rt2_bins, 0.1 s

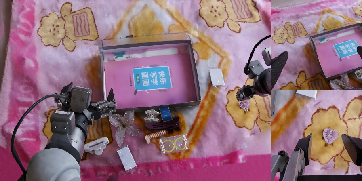R 483 -241 85, 17 5 -98, 34 -94 1, 51. L 430 212 264, 82 -12 -56, -14 -99 0, 100. Camera 94 94 1064, 38 1 -93, 2 -100 0

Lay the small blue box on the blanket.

0 126 146 129 129 125 125 124 128 128 128 128 128 128 0
